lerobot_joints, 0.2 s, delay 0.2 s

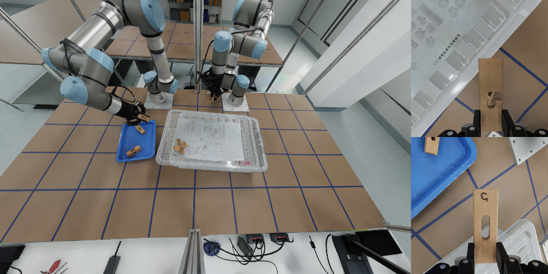R joints 75 -86 94 -75 -77 -257, 444 -293 277, -33 33 -88, -78 43 45, 28. L joints -114 -71 -113 -85 90 27, 273 107 298, 0 0 -100, -78 -62 0, 28. Camera 870 7 819, -49 7 -87, 2 100 6
{"right_j1.pos": 74.9, "right_j2.pos": -85.9, "right_j3.pos": 93.9, "right_j4.pos": -74.6, "right_j5.pos": -77.1, "right_j6.pos": -257.0, "right_grip.pos": 32, "left_j1.pos": -114.2, "left_j2.pos": -71.5, "left_j3.pos": -113.0, "left_j4.pos": -85.3, "left_j5.pos": 90.3, "left_j6.pos": 26.7, "left_grip.pos": 32}

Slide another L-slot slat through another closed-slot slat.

{"right_j1.pos": 88.2, "right_j2.pos": -64.0, "right_j3.pos": 58.0, "right_j4.pos": -39.1, "right_j5.pos": -65.7, "right_j6.pos": -252.7, "right_grip.pos": 0, "left_j1.pos": -119.7, "left_j2.pos": -88.9, "left_j3.pos": -91.5, "left_j4.pos": -89.5, "left_j5.pos": 90.3, "left_j6.pos": 11.7, "left_grip.pos": 0}
